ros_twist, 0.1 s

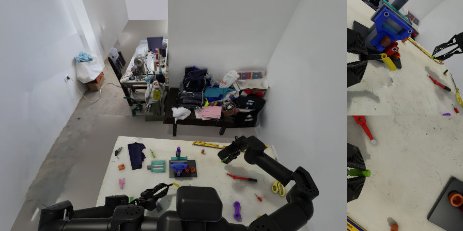R 466 -241 84, 2 14 -99, 82 56 9, 12. L 262 127 91, 62 -68 -40, -76 -39 -51, 10. Camera -62 75 1182, 63 3 -77, 7 -100 1

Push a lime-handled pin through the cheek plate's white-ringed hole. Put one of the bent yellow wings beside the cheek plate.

right_twist: {linear: {x: -0.191, y: 0.208, z: 0.054}, angular: {x: 0.37, y: -0.04, z: 0.72}}
right_gripper: {position: 0.000}
left_twist: {linear: {x: 0.138, y: 0.164, z: 0.002}, angular: {x: 0.36, y: -1.33, z: 0.12}}
left_gripper: {position: 0.000}
